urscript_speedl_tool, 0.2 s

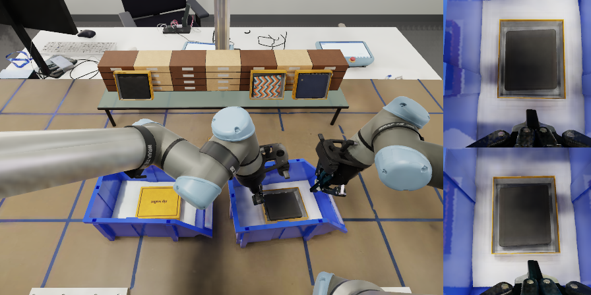R 265 635 353, -34 94 -4, -10 1 99, 0. L 104 634 335, 28 96 3, 13 -1 -99, 0. Camera 759, 0 78 62, 100 0 0

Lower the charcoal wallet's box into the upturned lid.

speedl(in_tool([-0.016, 0.003, 0.046, 0.00, 0.00, 0.02]), a=5) # right
rq_move(255) # right
speedl(in_tool([-0.013, -0.002, 0.044, -0.01, 0.00, -0.02]), a=5) # left
rq_move(255) # left
